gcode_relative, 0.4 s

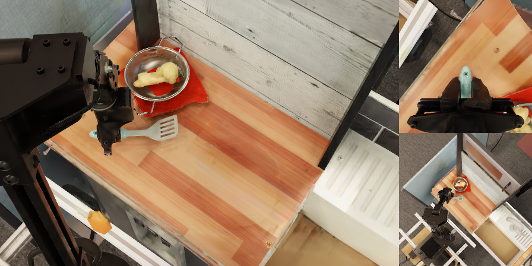R 185 154 31, 0 1 -100, 76 65 1, 17. Camera 0 -132 660, 36 26 -89, 59 -81 0

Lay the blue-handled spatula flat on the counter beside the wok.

G91 G1 X23.1 Y-31.5 Z10.8 A0.0 B0.0 C0.1 S0.0
